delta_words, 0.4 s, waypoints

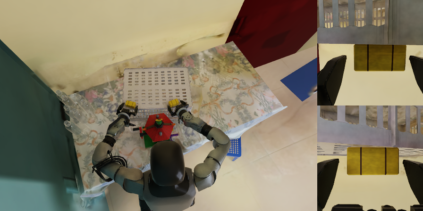R 97 972 474, -35 50 79, -92 -3 -39, 76. L -163 973 463, 21 41 89, -97 -1 23, 76. Camera 1163, 0 90 43, 100 0 0

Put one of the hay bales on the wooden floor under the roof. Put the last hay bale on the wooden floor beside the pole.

R left 7 up 11 away 13 tipaway 1 close 1 L right 1 down 4 away 5 cw 1 tipright 1 close 1
